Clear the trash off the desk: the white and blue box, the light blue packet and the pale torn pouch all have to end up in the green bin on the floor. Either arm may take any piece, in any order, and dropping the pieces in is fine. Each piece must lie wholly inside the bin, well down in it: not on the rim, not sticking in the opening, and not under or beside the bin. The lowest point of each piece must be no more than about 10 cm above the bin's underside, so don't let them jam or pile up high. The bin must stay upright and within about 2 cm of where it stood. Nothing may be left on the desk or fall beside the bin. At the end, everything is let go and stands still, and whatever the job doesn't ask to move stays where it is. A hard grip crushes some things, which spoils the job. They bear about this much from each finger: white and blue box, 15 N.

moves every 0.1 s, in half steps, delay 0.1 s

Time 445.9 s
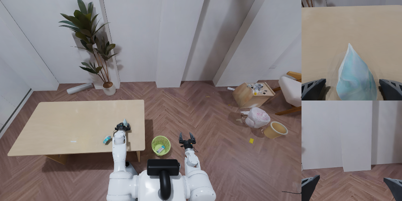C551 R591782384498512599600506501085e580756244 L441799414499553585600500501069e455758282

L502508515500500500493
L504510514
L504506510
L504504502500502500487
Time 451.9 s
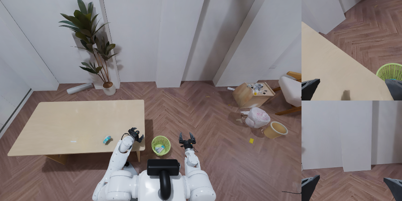C551 R591782384498512599600506501085e580756244 L479783383535562570574528438084e432750263

L372496440503490520500
L372496440503490520500
L369496439503490520500
L369496439503490520500
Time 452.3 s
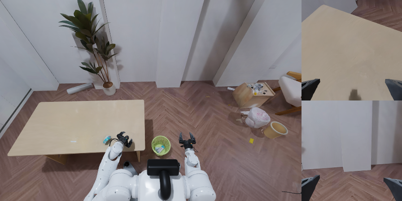C551 R591782384498512599600506501085e580756244 L453782372522564574573540444084e424740247

L369496439503490520500
L369496439501490521500
L369496439501490521500
L381496444503490520500
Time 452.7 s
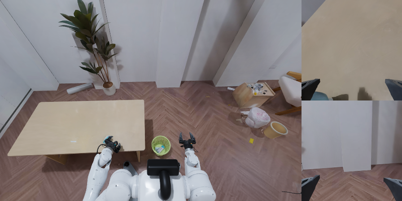C551 R591782384498512599600506501085e580756244 L427780361508564576570551450084e423730233

L393498448500490516500
L423500463500492512500
L445500475501496509500
L475500490
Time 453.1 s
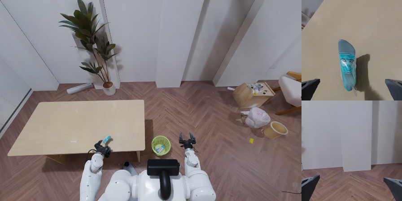C551 R591782384498512599600506501085e580756244 L409779352498563577567559454084e425725226

L490500495
hold
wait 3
L498510520502498499500
L497522542
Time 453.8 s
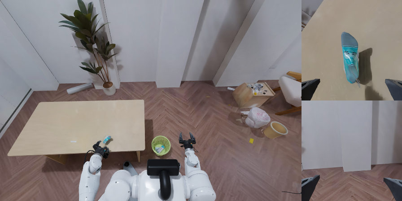C551 R591782384498512599600506501085e580756244 L407779352497563578566560455084e425725226

L498534555500498500494
L498534555500498500494
L500530547499498498487
L499526536500498500487
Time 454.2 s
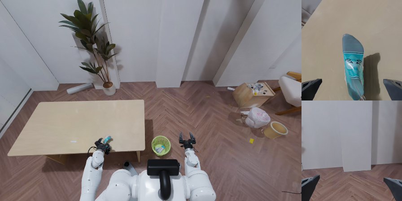C551 R591782384498512599600506501085e580756244 L407785361495563578567559456078e422730234

L499522529500500500487
L500520523500500500488
L499514522500500500492
L499512517
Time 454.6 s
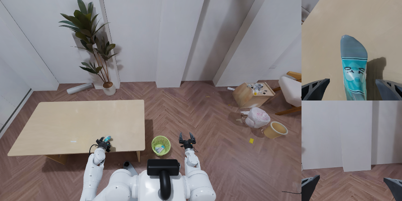C551 R591782384498512599600506501085e580756244 L406790367495563578568559457060e420732240

L497508511
L499508510500500500494
L500508512500500500494
L500510512500500500494
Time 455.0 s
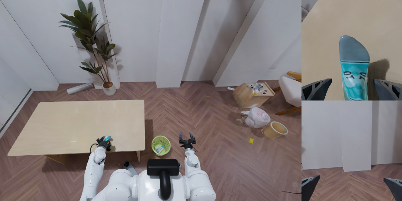C551 R591782384498512599600506501085e580756244 L406791369495563578568559457055e420734242

L500510512
L500506507498502501487
L499500503500502500487
L498500501500500500487
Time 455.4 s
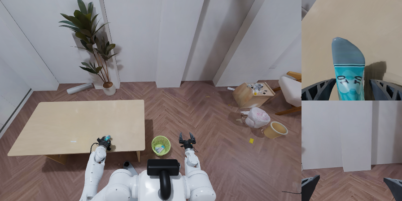C551 R591782384498512599600506501085e580756244 L406793371495563578568559456043e420734244

L497502499500500500487
L500502500500500500487
L500500500500500500487
L500500500500500500487
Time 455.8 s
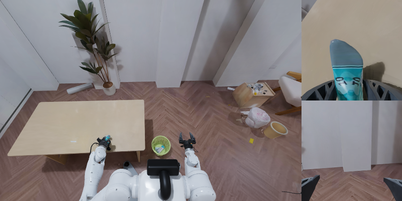C551 R591782384498512599600506501085e580756244 L406793371495563578567559456031e419734244

L500500500500500500494
L500500500500500500494
L500500500500500500494
L500500500500500500504
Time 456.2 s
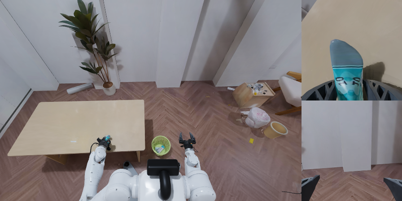C551 R591782384498512599600506501085e580756244 L406793371495563578568559456031e419734244

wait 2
L512484504
L525466506499500498500
L560454517499506491500
L588454526499508487500
L614462533498510485500
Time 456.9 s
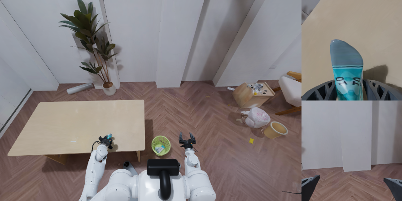C551 R591782384498512599600506501085e580756244 L411788372497564577569557455031e419734244

L625472536500510484500
L631480537498512482500
L633486538497512480500
L632490539498510482500
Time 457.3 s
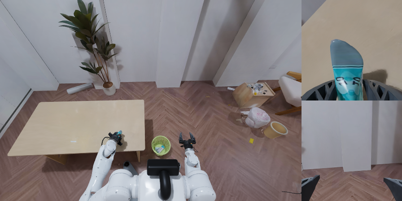C551 R591782384498512599600506501085e580756244 L438783379511565575572546449031e421739252

L633492538498510482500
L633494538500510481500
L632496539499510479500
L630502536497510480500
